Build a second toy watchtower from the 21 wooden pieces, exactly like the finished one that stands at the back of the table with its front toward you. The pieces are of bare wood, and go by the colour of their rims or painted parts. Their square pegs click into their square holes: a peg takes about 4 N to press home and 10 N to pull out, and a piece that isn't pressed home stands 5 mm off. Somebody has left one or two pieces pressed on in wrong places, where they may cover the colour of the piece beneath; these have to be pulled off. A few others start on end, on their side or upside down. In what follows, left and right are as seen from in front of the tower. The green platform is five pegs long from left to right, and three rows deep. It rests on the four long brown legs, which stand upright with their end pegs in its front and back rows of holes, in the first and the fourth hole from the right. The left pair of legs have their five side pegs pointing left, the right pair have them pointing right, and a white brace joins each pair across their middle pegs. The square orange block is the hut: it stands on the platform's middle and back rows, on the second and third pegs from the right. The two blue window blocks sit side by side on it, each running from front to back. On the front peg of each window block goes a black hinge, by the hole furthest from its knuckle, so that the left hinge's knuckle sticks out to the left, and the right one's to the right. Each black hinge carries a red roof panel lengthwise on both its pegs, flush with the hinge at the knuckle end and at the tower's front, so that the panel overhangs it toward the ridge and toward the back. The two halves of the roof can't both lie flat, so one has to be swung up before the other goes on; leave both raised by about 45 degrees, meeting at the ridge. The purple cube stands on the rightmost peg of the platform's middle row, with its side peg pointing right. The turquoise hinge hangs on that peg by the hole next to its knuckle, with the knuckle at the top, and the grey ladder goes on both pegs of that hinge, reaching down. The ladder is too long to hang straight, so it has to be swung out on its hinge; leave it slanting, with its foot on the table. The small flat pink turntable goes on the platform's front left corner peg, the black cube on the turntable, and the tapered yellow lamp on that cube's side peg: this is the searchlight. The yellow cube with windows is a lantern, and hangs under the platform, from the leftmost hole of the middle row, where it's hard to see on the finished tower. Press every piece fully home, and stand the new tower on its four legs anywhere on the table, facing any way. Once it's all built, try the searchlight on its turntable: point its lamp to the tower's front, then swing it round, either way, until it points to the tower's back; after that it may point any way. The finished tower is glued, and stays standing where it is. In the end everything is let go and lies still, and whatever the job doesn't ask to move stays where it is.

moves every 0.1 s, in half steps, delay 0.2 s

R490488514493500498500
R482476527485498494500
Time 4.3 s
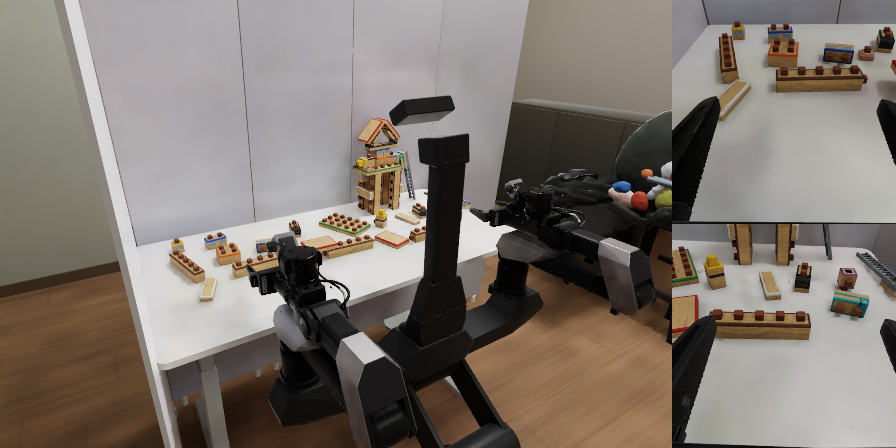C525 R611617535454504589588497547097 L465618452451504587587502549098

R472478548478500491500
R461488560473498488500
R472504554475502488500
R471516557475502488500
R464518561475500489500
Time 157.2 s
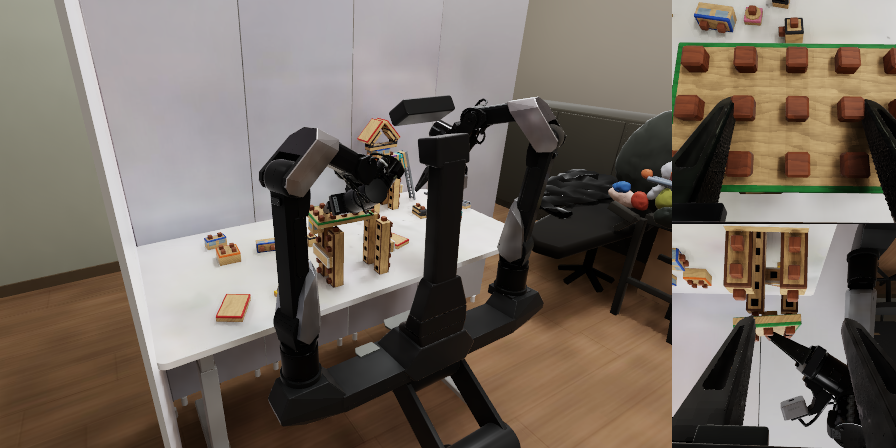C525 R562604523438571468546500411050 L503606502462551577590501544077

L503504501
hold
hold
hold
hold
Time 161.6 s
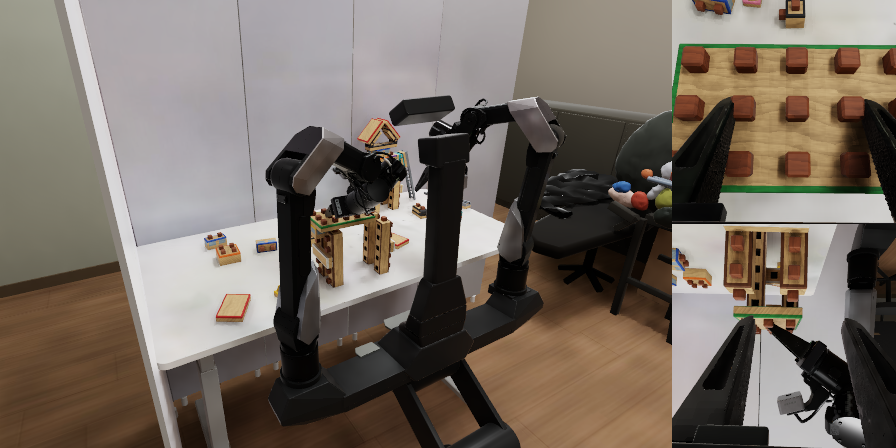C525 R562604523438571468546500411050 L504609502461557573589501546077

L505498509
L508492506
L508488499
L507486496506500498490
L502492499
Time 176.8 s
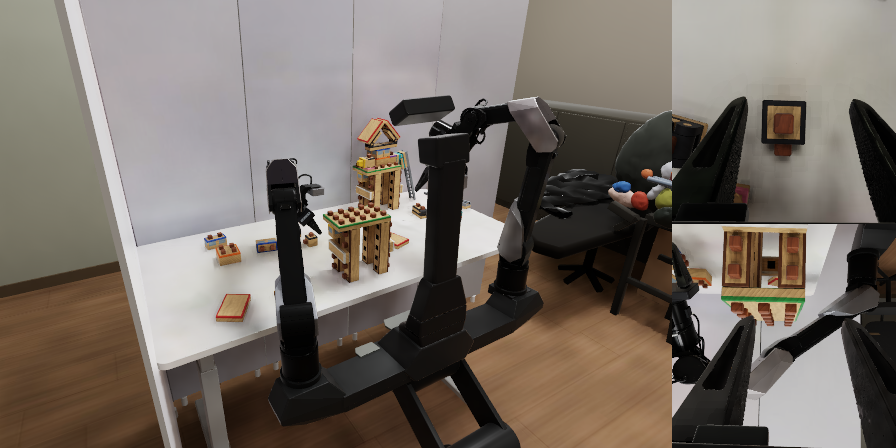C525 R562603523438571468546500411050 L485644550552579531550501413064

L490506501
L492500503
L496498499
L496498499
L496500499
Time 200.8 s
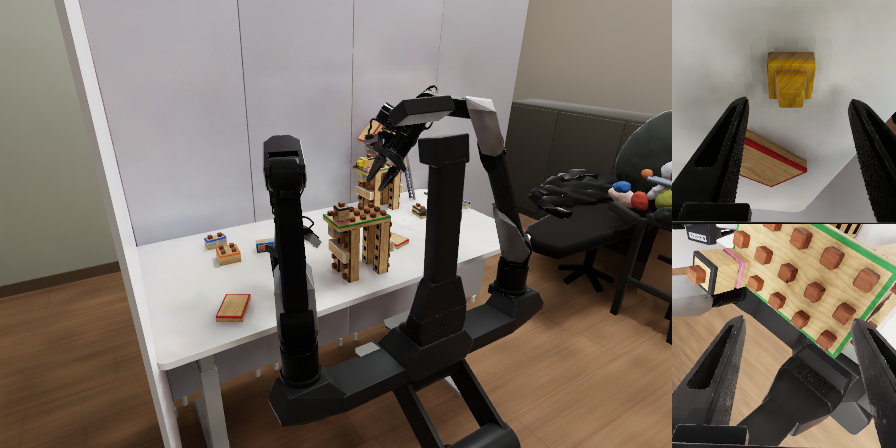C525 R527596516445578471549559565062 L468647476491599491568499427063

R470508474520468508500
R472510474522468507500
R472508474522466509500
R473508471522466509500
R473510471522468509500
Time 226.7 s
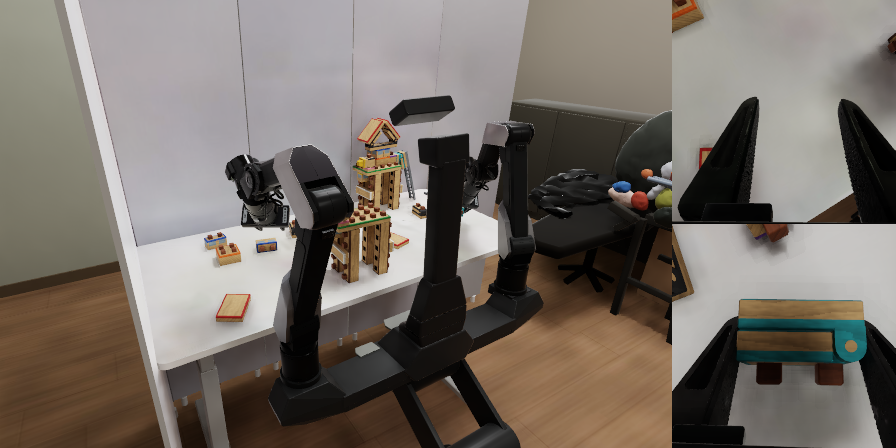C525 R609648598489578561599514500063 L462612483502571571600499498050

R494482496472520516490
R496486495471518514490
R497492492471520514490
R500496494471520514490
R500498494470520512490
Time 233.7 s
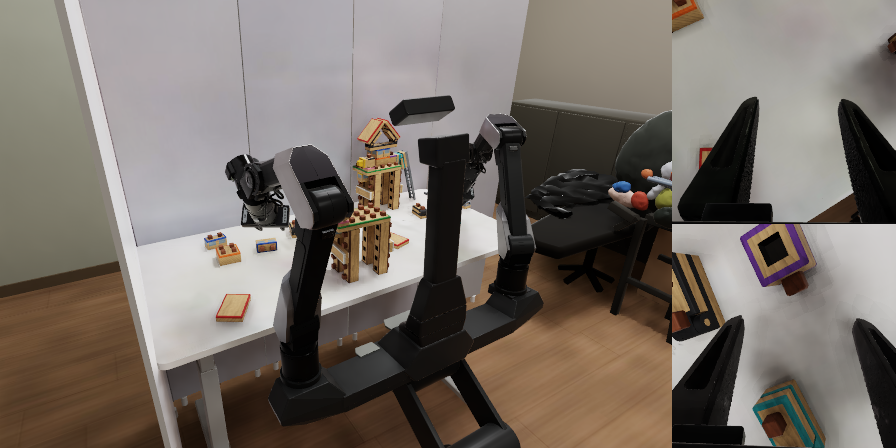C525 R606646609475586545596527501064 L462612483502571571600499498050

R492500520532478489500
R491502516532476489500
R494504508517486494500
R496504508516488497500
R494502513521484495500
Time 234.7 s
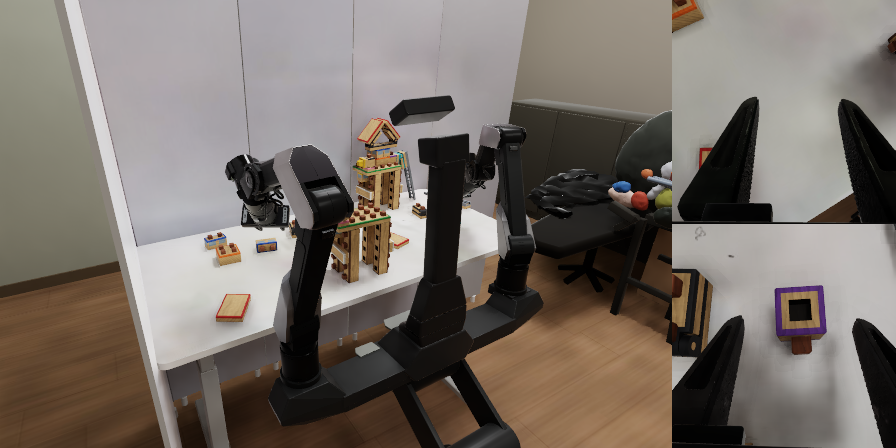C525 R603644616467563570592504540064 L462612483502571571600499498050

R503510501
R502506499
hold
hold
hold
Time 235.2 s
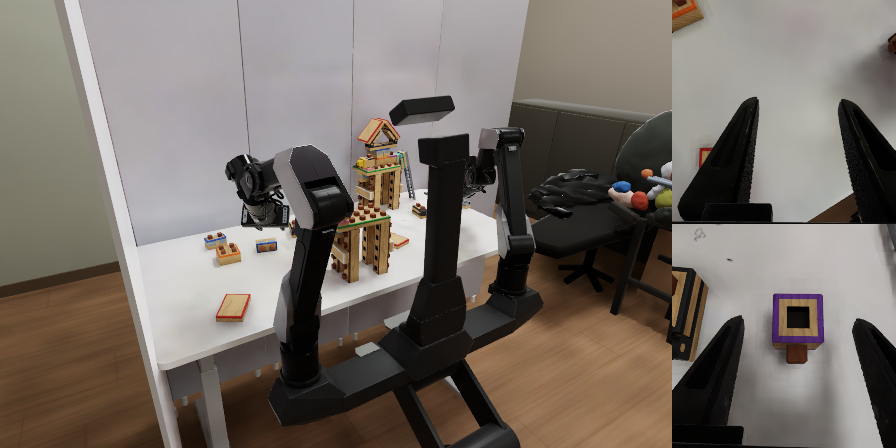C525 R603645617465560572590500544064 L462612483502571571600499498050

hold
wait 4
R497512503
R494526506
R492538509
R492542509
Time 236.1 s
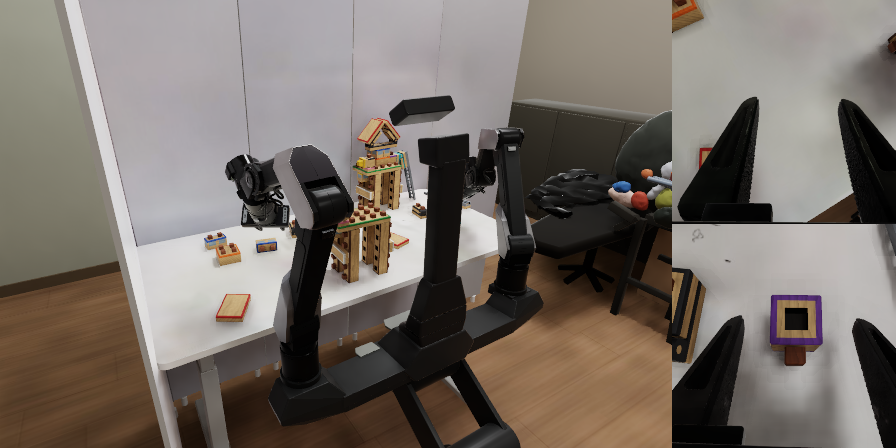C525 R603646618465559573590499544064 L462612483502571571600499498050

R492534509
R490526508
R491514505498498501460
R492506503500498500460
R494500502500500500460
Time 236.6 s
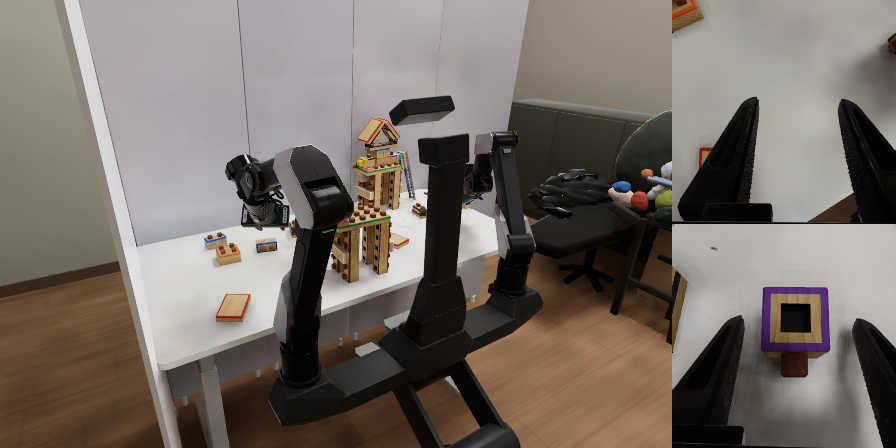C525 R602653620465560572590500544057 L462612483502571571600499498050

R496500501500500500467
R494498500500500500469
R494498502500500500469
R496498501500500500469
R497476491496502499490
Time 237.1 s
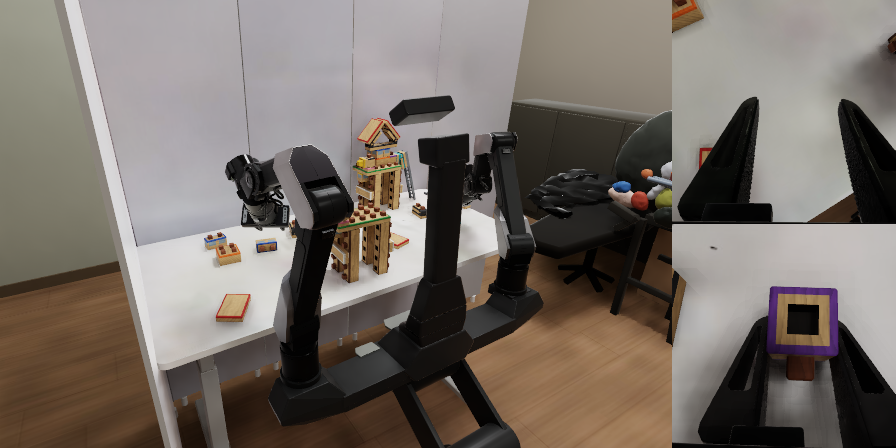C525 R602653620465560572590500544031 L462612483502571571600499498050

R497454480489504499490
R491444467483506499490
R488440464483508499490
R482454453477510500490
R481464445472512499490
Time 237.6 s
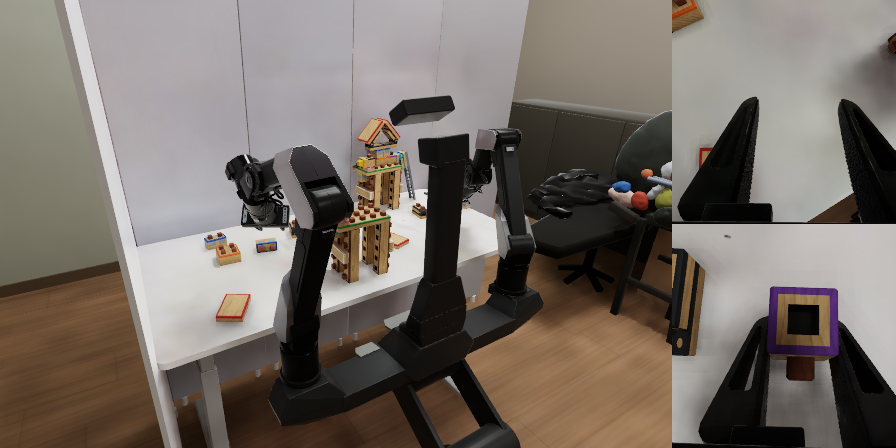C525 R601650615469569565592504540031 L462612483502571571600499498050

R478470442470512498490
R478472442468510498490
R479476444468510498490
R481480443468512498490
R480486441468512498490
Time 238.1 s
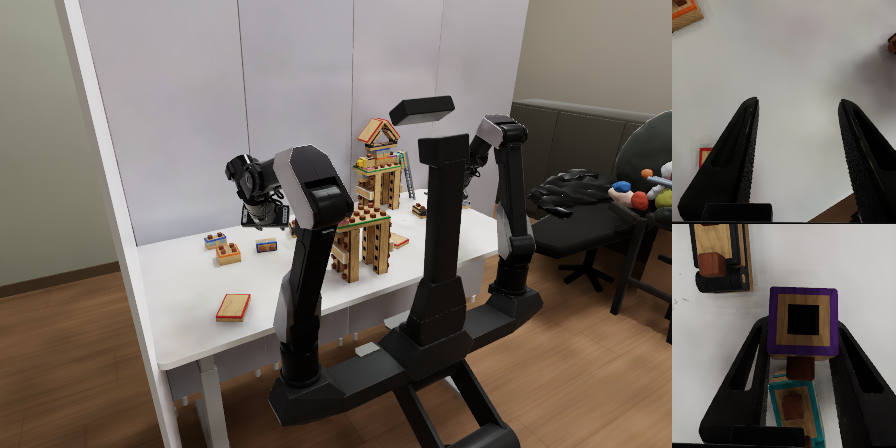C525 R598645601476586545596513526031 L462612483502571571600499498050

R480488441467512496490
R480492441467510496490
R480496441465510497490
R481500439463512498490
R481504439463512498490
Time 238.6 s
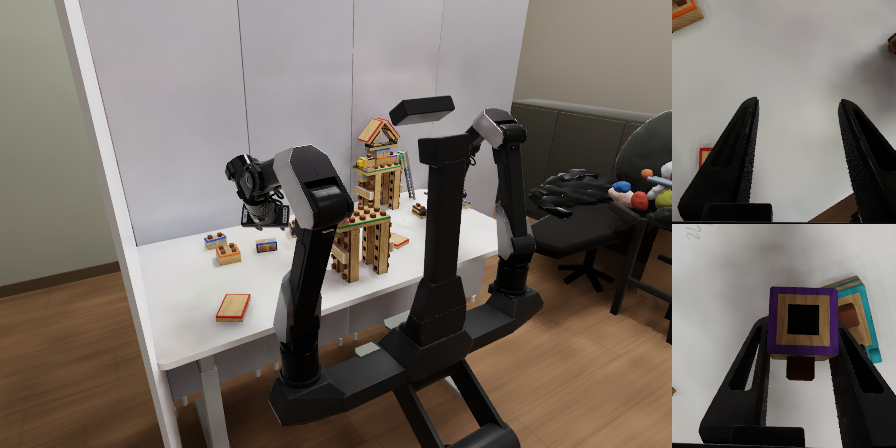C525 R594643586482596520598516509031 L462612483502571571600499498050

R481508439463512498490
R481510439463512498490
R483512438463510498490
R482514436461510497490
R482516436461512497490
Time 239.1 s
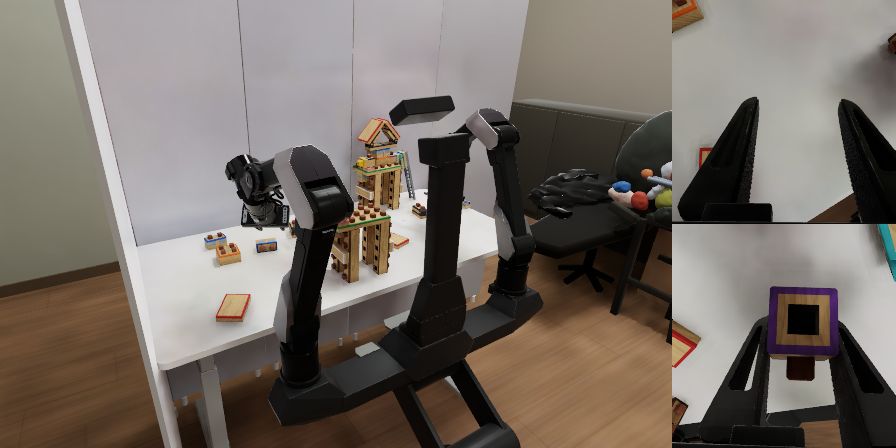C525 R590644571484598492599515492031 L462612483502571571600499498050

R483518438463512496490
R484520436463512496490
R486520435461512497490
R492514458474506498490
R494516464478506497490
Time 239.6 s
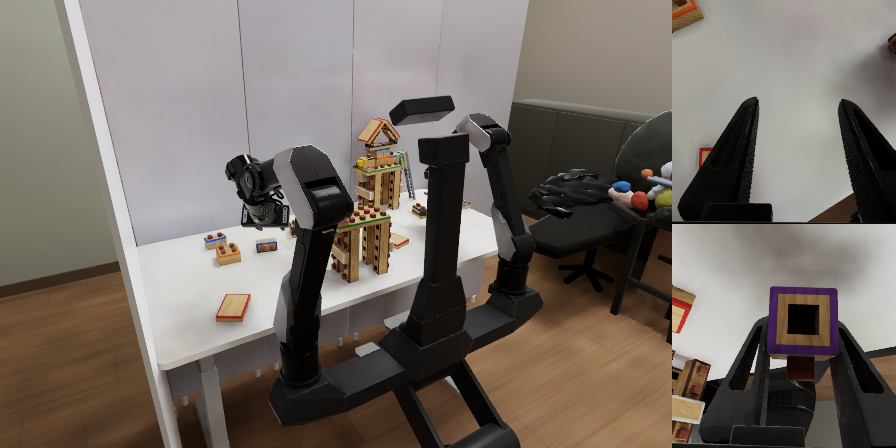C525 R586647556482592464597509477031 L462612483502571571600499498050

R492516465478508497490
R493516462478506497490
R497520472484504497490
R497520478489502498490
R497518484491502499490
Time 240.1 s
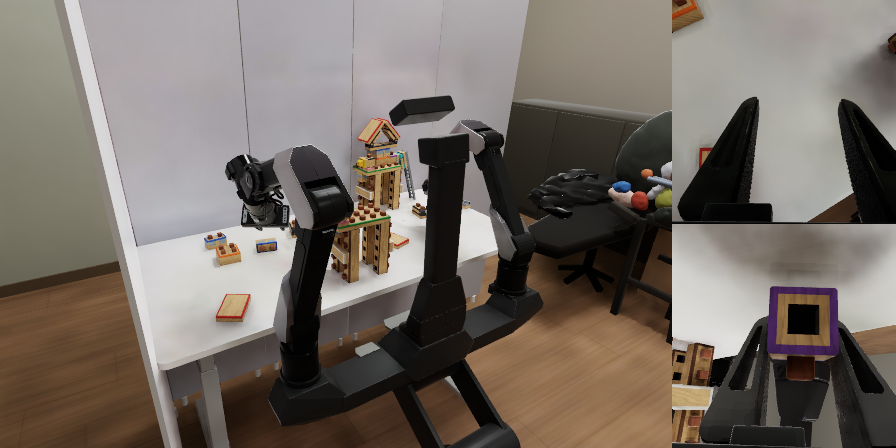C525 R584650548481584449595504470031 L462612483502571571600499498050

R497516486491502499490
R498514488494502500490
R496514489494502500490
R497508492
R501508497
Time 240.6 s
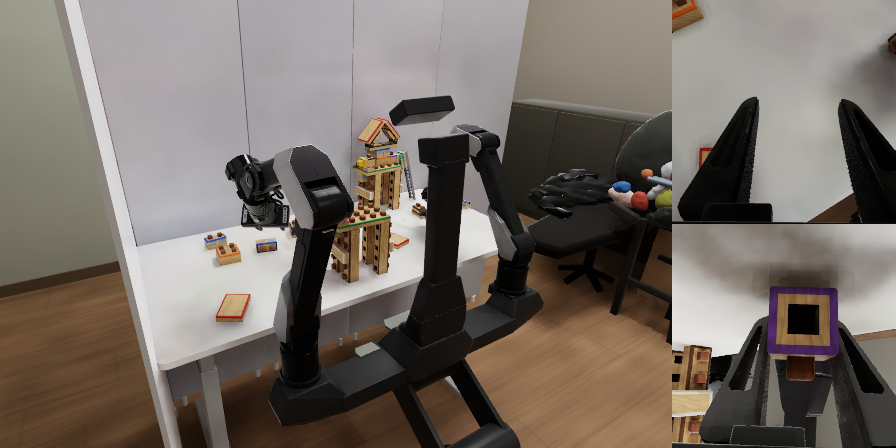C525 R583654544480580444595501468031 L462612483502571571600499498050

R503510501
R503508501
R502506499
R502506499
R502506499
R502506499
R502506499
R500506500
R500506500
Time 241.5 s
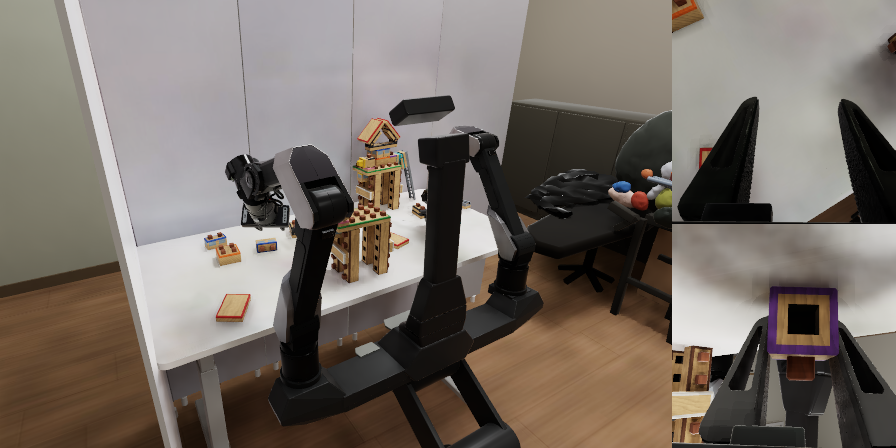C525 R583655544480580443595501467031 L462612483502571571600499498050

R500504500500500500521
R500500500500500500521
R500500500500500500518
hold
R505470513
R508444525504500499500
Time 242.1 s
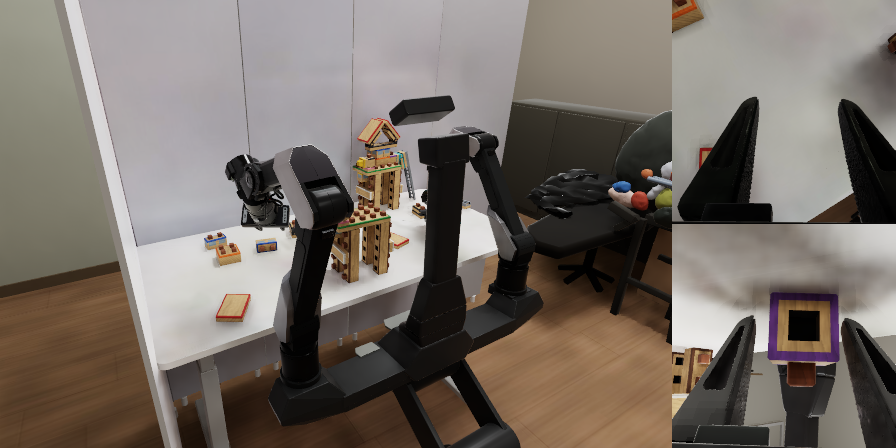C525 R583655544480580443595501467050 L462612483502571571600499498050

R508444529514500497511
R506450523520502497511
R503466509527502493509
R501478502535500490500
R496486493539498491500
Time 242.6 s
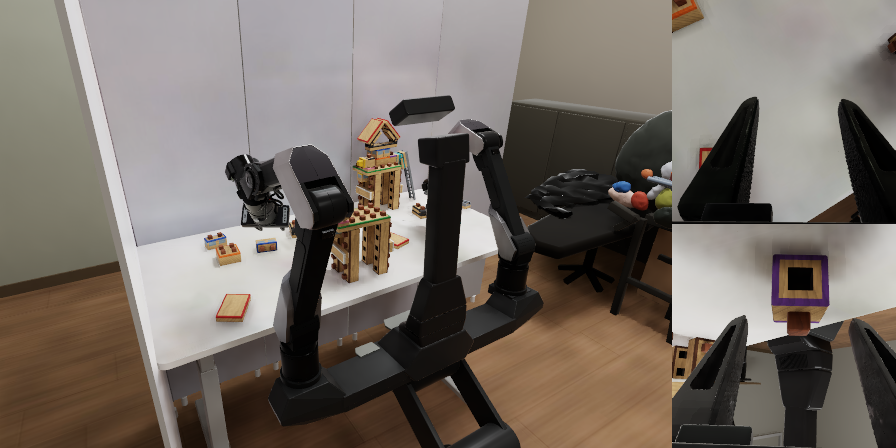C525 R584647548483584448595499467060 L462612483502571571600499498050

R494486489542496492500
R494488487542496492500
R494488487542496492500
R493490486539494491500
R493490486539494491500
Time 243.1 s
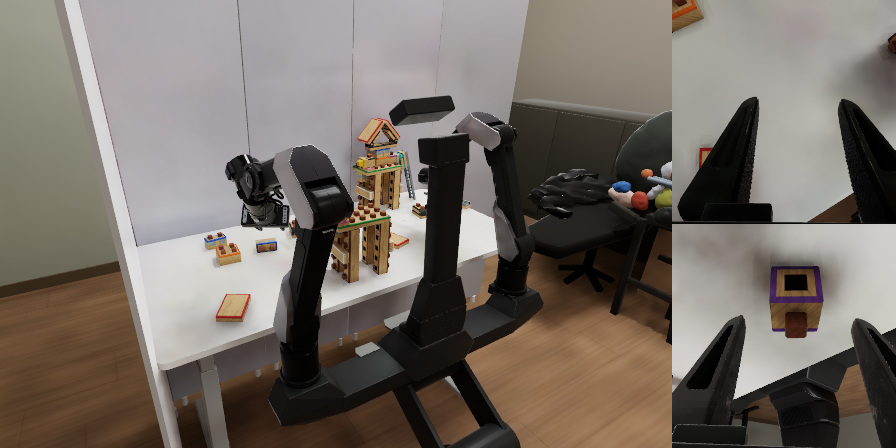C525 R585647548493597477594498466062 L462612483502571571600499498050

R491490486539496491500
R490490484539496491500
R490492484537494491500
R492494482537492491500
R492496484537494490500
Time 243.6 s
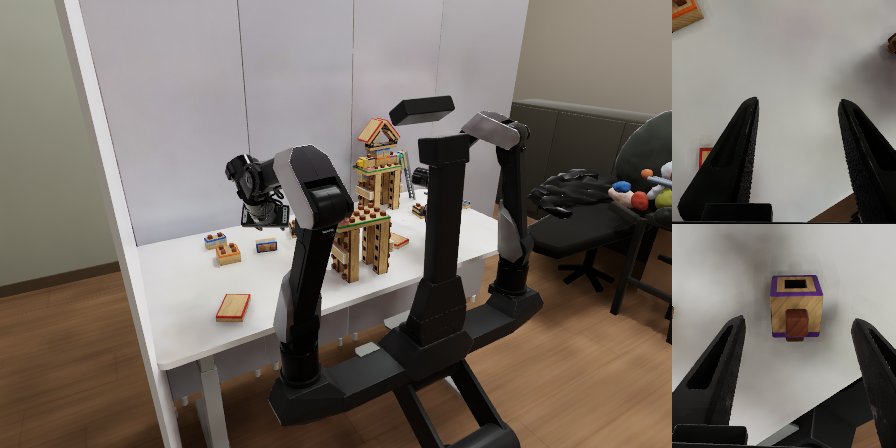C525 R584647547505599510594499465062 L462612483502571571600499498050

R492496482537494490500
R492498482537492490500
R492500482536492488500
R493500486520494491500
R494502487503494497500
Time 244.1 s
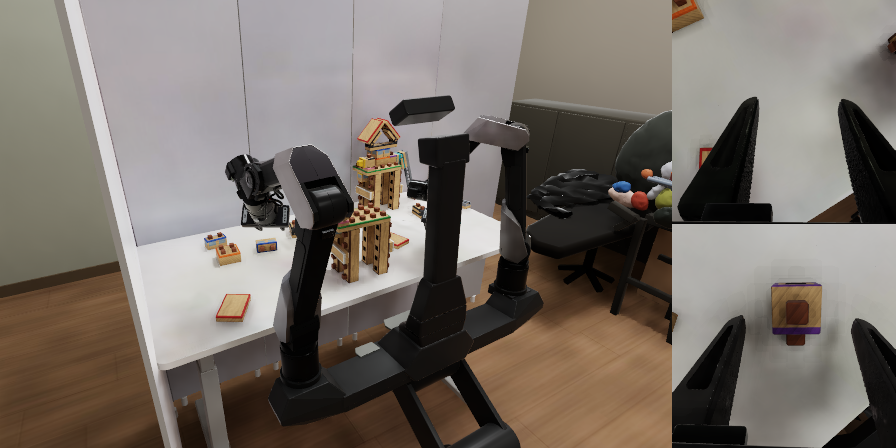C525 R583646545515589542594501465062 L462612483502571571600499498050

R499500496
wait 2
R500496500
hold
R501512504
R505528509
R507536508
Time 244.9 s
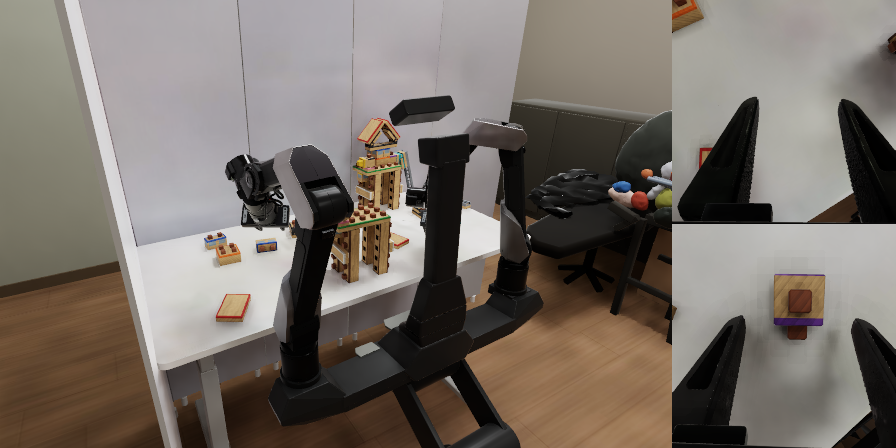C525 R582647544516587548595501467062 L462612483502571571600499498050

R510538509
R509532508
R508526506501502496500
R505514502501500496460
R503508501499500496460
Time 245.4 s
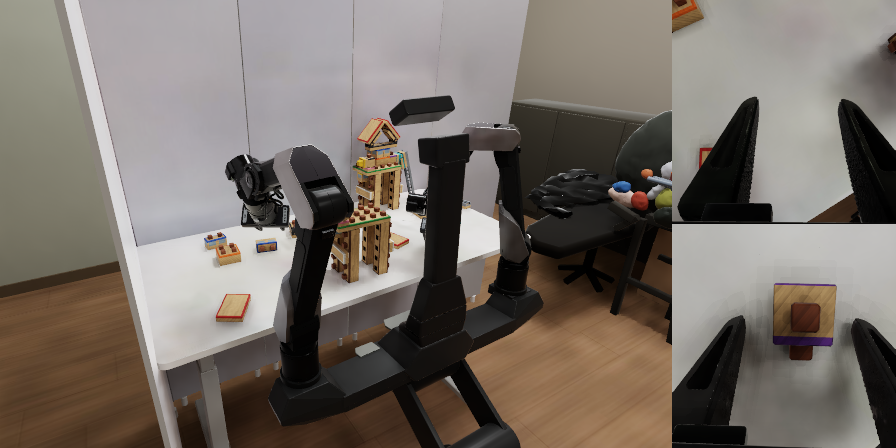C525 R583654545515586548595502468062 L462612483502571571600499498050

R503502501499500498460
R503502501500500500468
R503502501500502500469
R501500502500502500469
R501500502500500500469
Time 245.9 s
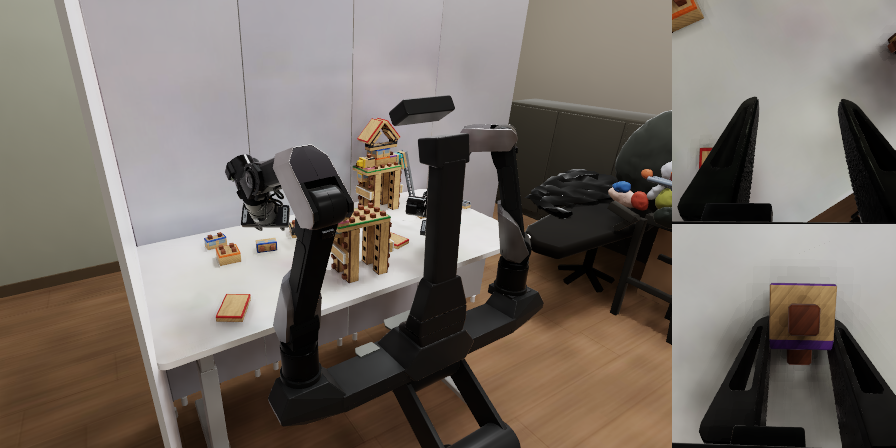C525 R583655545516586548595500468031 L462612483502571571600499498050

R495474498497502503490
R487446492492504507490
R469434489487508517490
R459436486483510525490
R456444483479512526490
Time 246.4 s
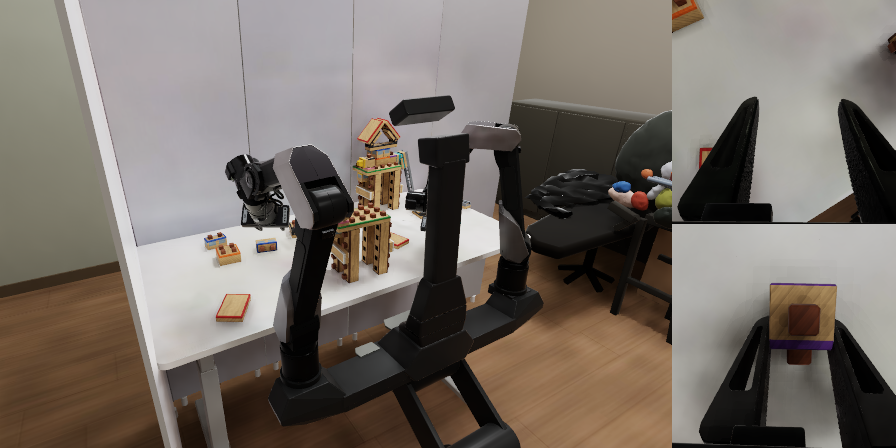C525 R583650544516589543594499466031 L462612483502571571600499498050

R453448480476514527490
R451450481476514527490
R451452481475514525490
R453454480475514525490
R453454480473514526490
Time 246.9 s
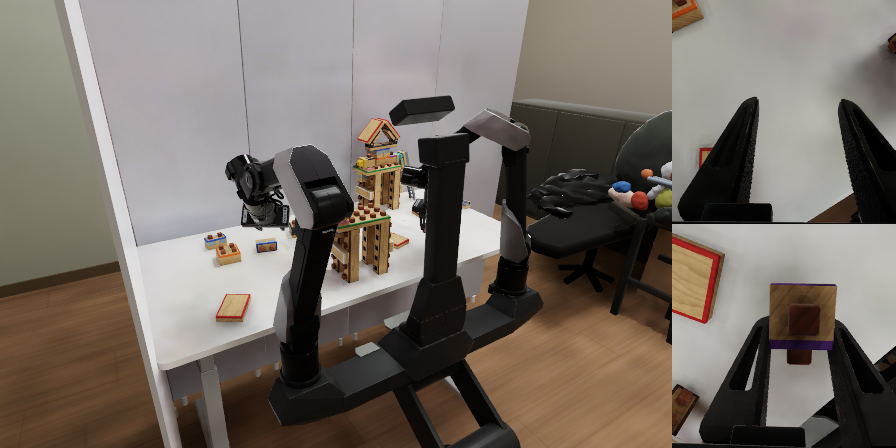C525 R572639538500598521589509455031 L462612483502571571600499498050

R455454479473514526490
R454454482475516525490
R455456479474516524490
R455456479474514524490
R455456479473514526490
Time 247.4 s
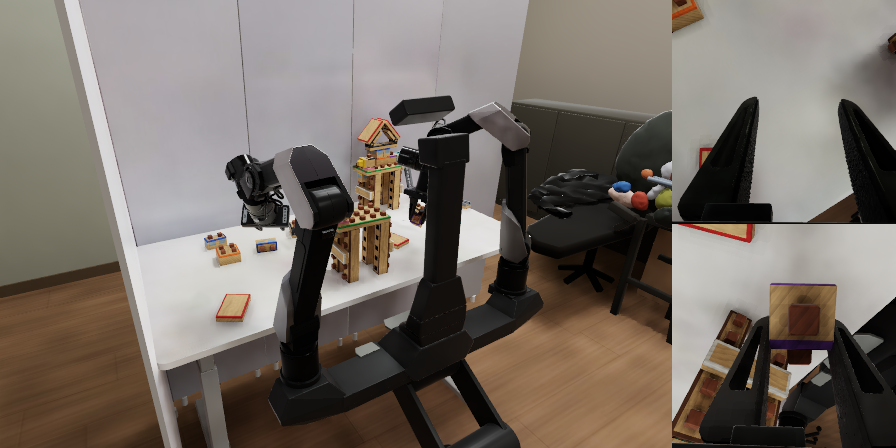C525 R561628532480598498580515442031 L462612483502571571600499498050

R455458479472514524490
R455458479474514524490
R453456480475512525490
R452456478475512525490
R453456480475514525490
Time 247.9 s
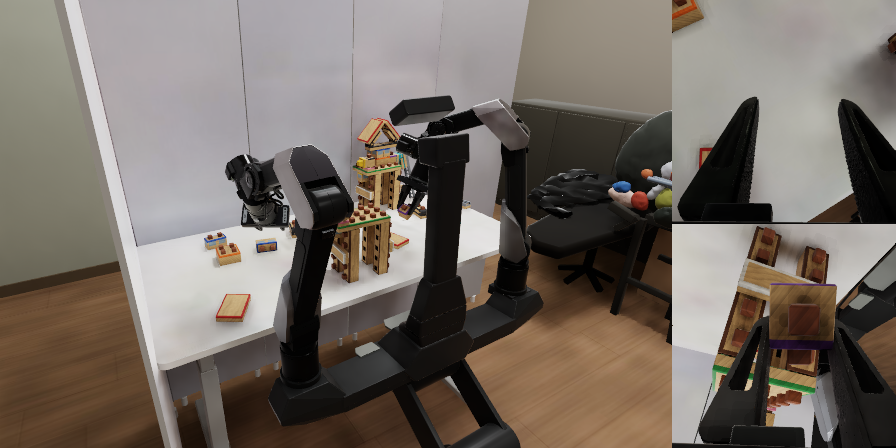C525 R550618526459589478569514429031 L462612483502571571600499498050

R454454478473512526490
R456454475473512526490
R457454474475512525490
R457454472476512527490
R466464474481508524490
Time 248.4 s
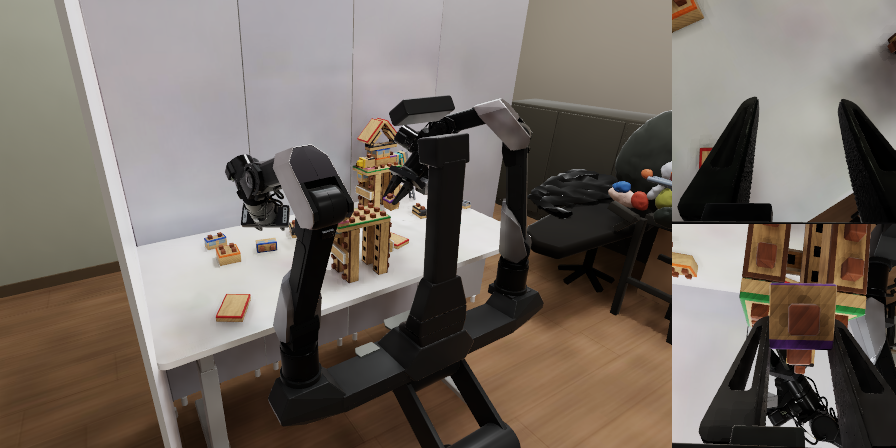C525 R538608521438571465555508417031 L462612483502571571600499498050

R476476479487504517490
R483484482489502512490
R487486486491502510490
R491496486494500506490
R493502486496500506490
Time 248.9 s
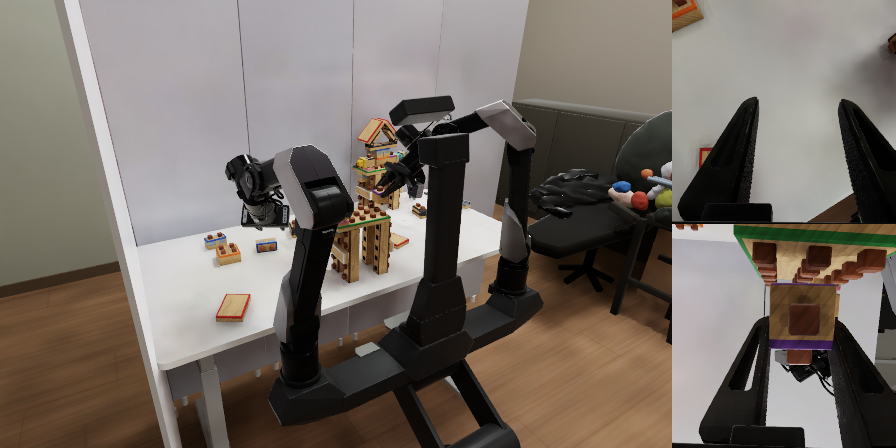C525 R530602518426555461548502412031 L462612483502571571600499498050

R493506486496500506490
R494508487496500506490
R496506489495500504490
R499500490
R499496492
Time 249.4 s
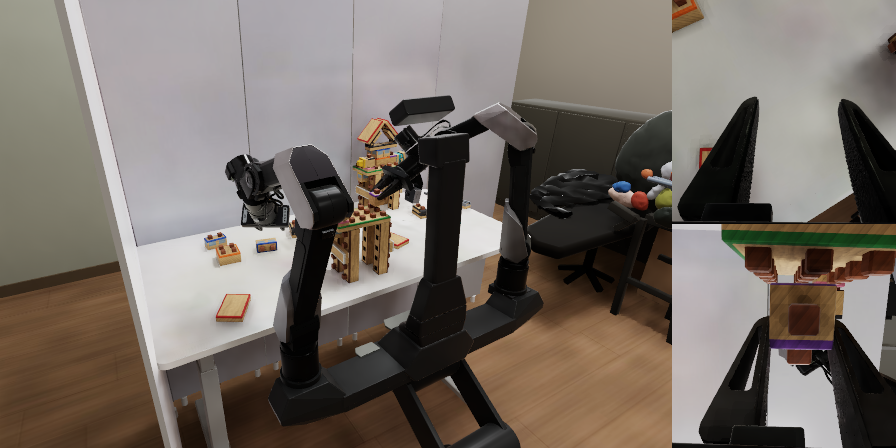C525 R528604516423550460546500411031 L462612483502571571600499498050

R500494494
R501494496
R501494496
R501494496
R501496496
R501498496
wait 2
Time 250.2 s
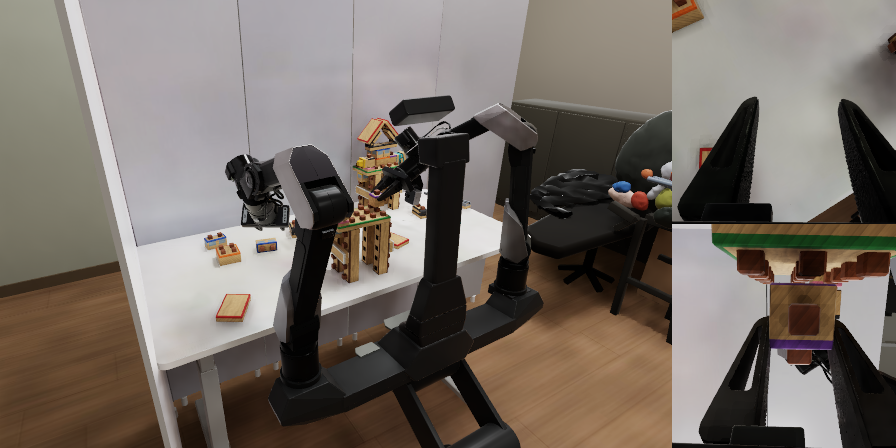C525 R528604515423550459547500412031 L462612483502571571600499498050

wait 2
R503502497
R507504496501504497490
R505504496
R503498497
R500504500
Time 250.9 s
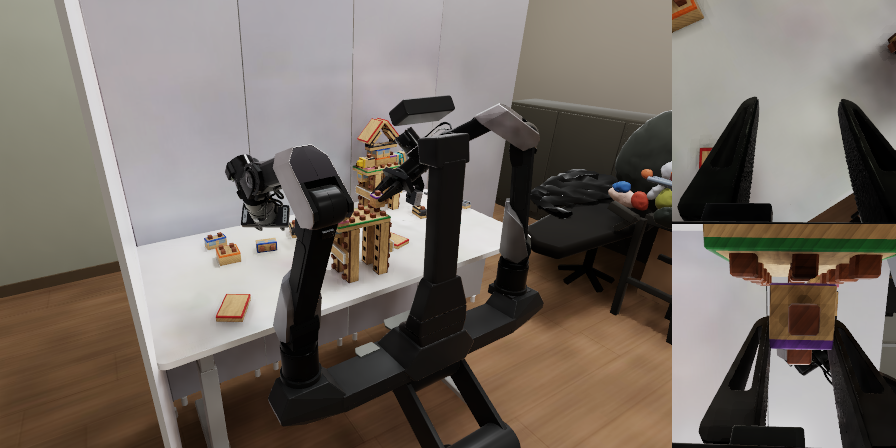C525 R529604514423550460546499411031 L462612483502571571600499498050

R499512503
R499514503
R499512503
R499512503
R499510503
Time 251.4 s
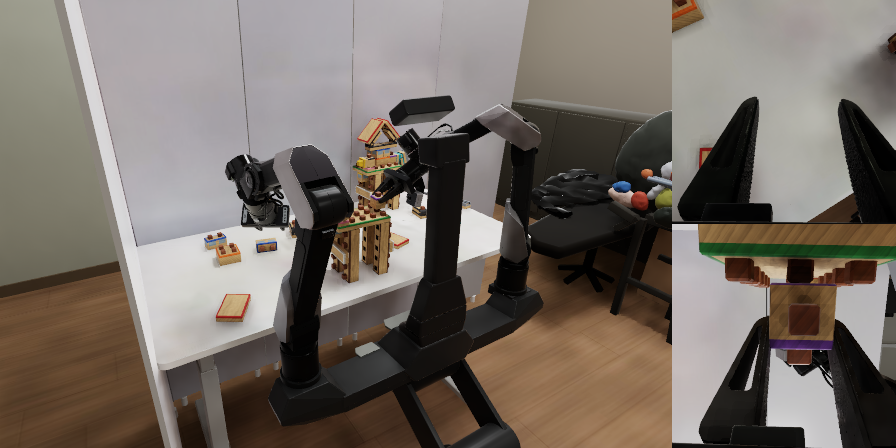C525 R529605514423550460546500411031 L462612483502571571600499498050

R501508502
R501508502
R501508502
R501508502
R501508502
R501508502
R501506502
R501506502
R500506500
R502506499
R502504499
hold
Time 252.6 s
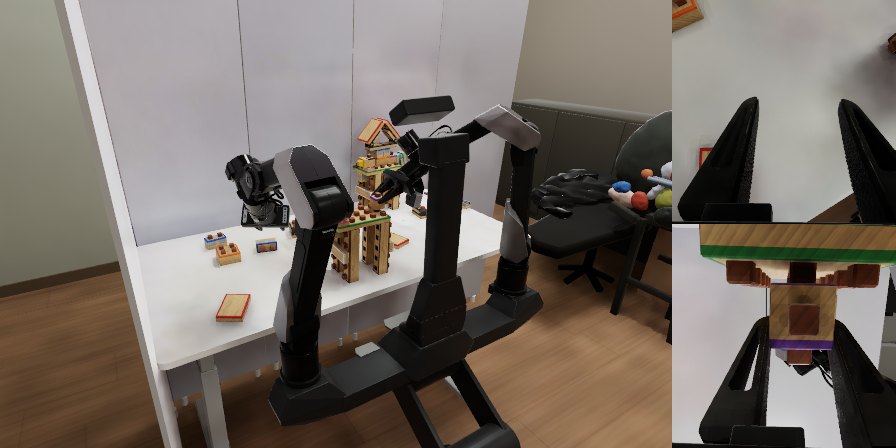C525 R529606514423549460546501411031 L462612483502571571600499498050

R500496500
R500496500
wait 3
R502506499499500498490
R504516501498500494490
R504520501498502494490
R506526500499502492490
R508536499498502488490
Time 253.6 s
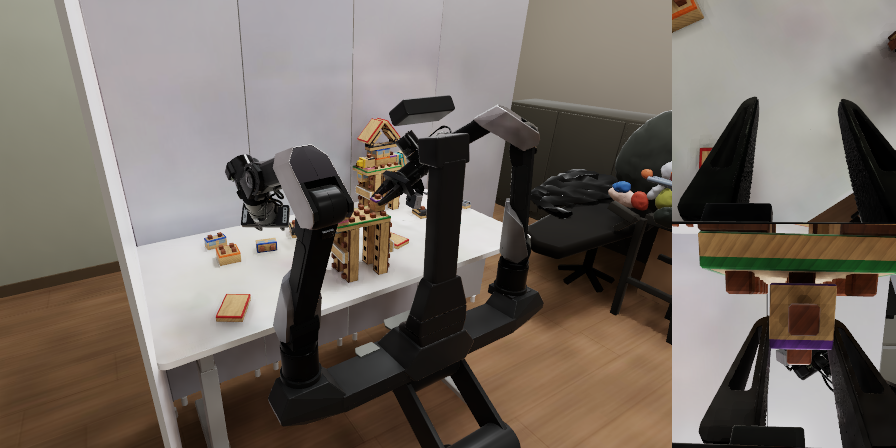C525 R529606514423550461546500411031 L462612483502571571600499498050

R511546501497502484490
R515554499496502482490
R516560499495504479490
R516560499495504479490
R516558499495502479490
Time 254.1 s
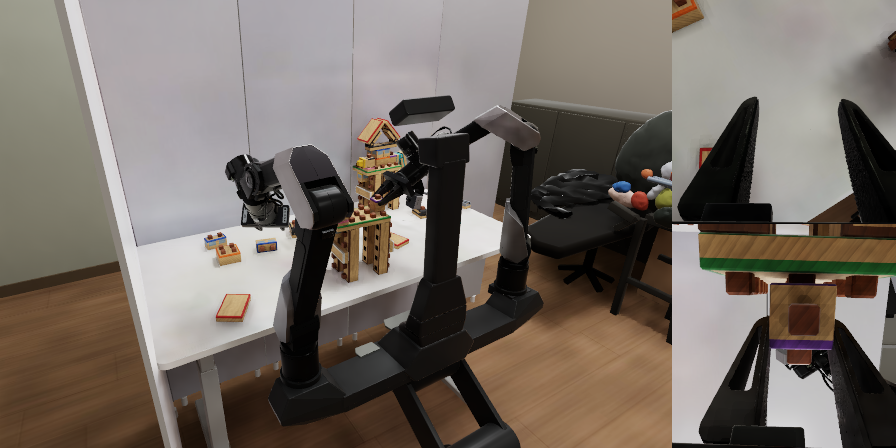C525 R529607514423550461546501411031 L462612483502571571600499498050

R510538499497500484490
R504520499497500492490
R501508497499500496490
R497496499499498503490
R497496499
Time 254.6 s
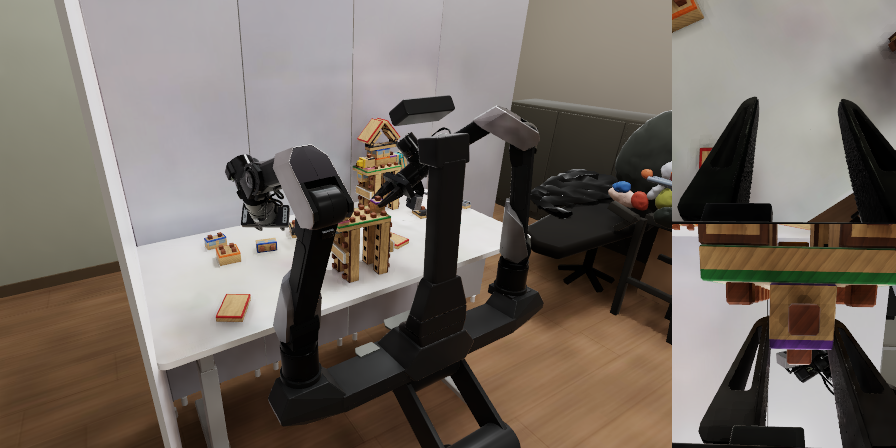C525 R529608514423551461545500411031 L462612483502571571600499498050

R498496501
R498496501
hold
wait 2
R499498498 L523482511500510500513
L546464522502522499513
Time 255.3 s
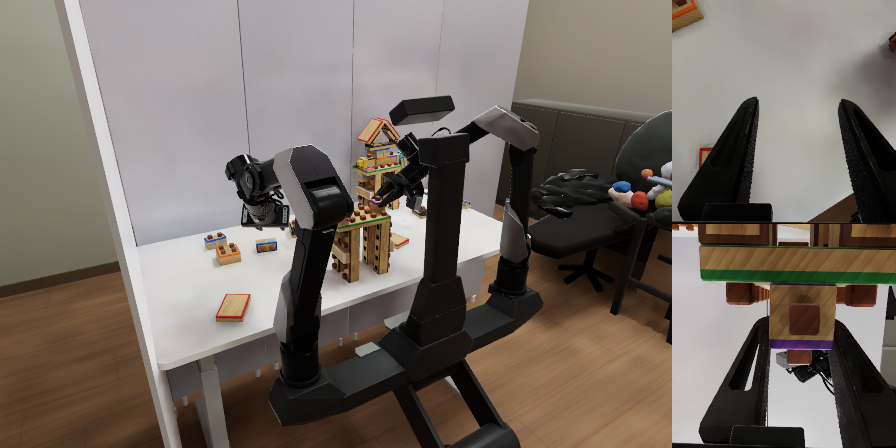C525 R529608514423551461546500411031 L462612483502571571600499498050

R499500498 L557454531504528499508
R499498498501500502521 L559456531504528499500
R501500497501500502521 L561458530504528499500
R500500500501500502518 L560460528503528497500
L561464530501528497500
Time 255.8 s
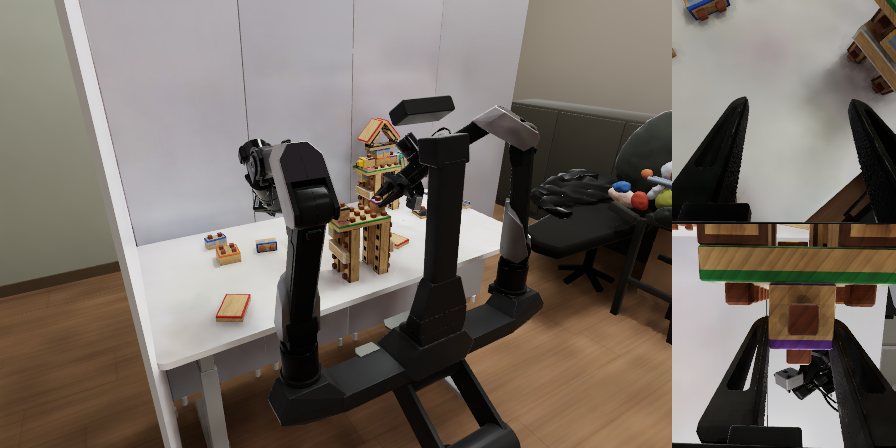C525 R529608514423550460546499411040 L472604488514569571598499481063

L565468530501530497500
L560472528504528499500
R517486511502498499500 L560476528503528497500
R535470522 L567480530503530497500
R534464526503500501500 L558486527501526497500
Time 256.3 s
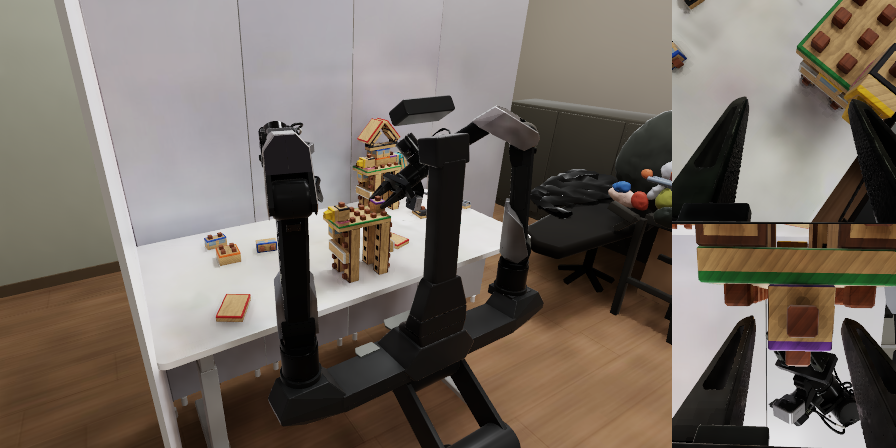C525 R529608514424550460547499412050 L486596494531567567591498459063

R536472538509496501513 L560492526501528497500
R543486546514492497513 L567494530504532499500
R537492547509496497508 L558498527502528499500
R537504553511494496500 L558506527502526499500
R542518560515488495500 L562508527503528497500
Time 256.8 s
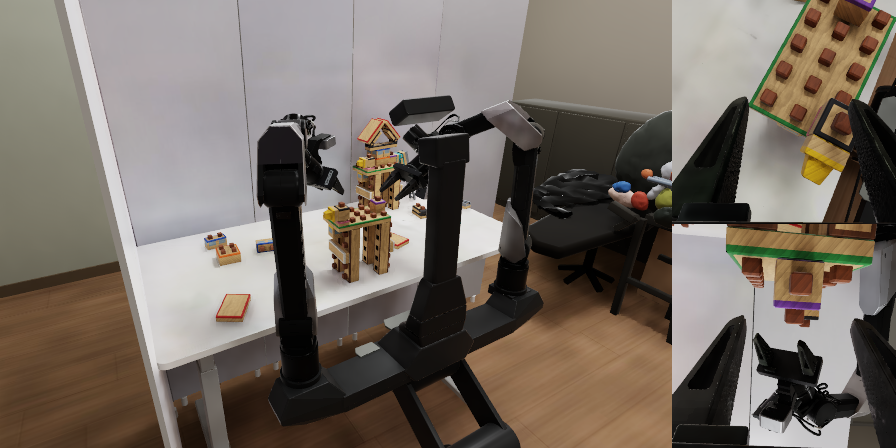C525 R539603520427554458553505415062 L500593501547565559580498439063

R538520561513490494500 L559510524503528497500
R537524564512490492500 L558516527502526499500
R541528564516486492500 L562520527504528499500
R538528563514490491500 L562520525503528497500
R539530565514490491500 L560526526501526497500
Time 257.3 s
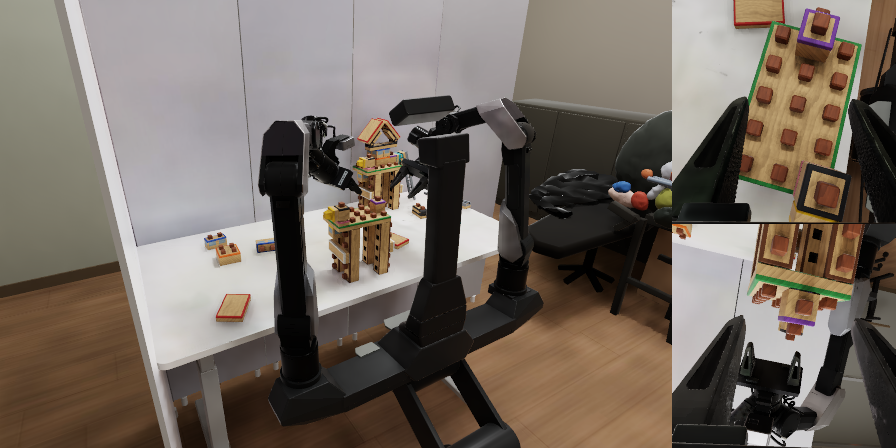C525 R549606531434562457565517426062 L514595507560563549565498424063

R544530565516486492500 L562526527502528499500
R540528562514488491500 L560526526502528499500
R540530562514490491500 L537516515499516498500
R543530564516486492500 L515506506
R543528559514488493500 L504498501
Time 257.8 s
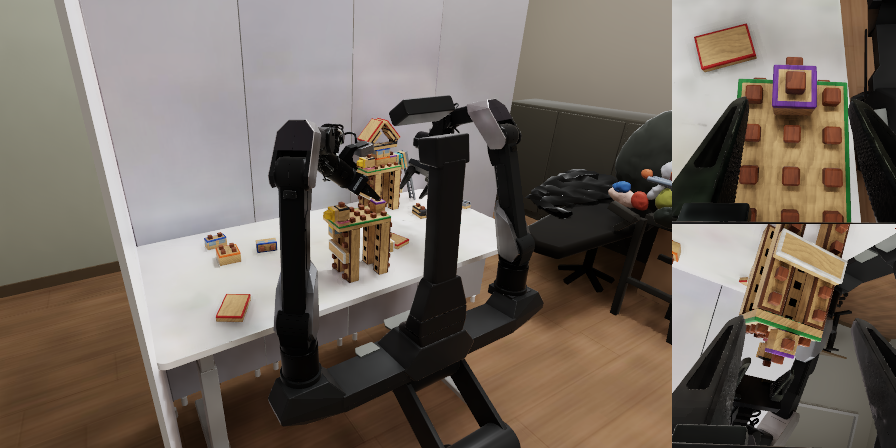C525 R558611544443572459575525439062 L527601513570562536547499412063

R544528561514488493500 L504496499
R547530562514486493500 L504496499
R542526560514488493500 L504498499
R543528559514488493500
R546528560517484494500
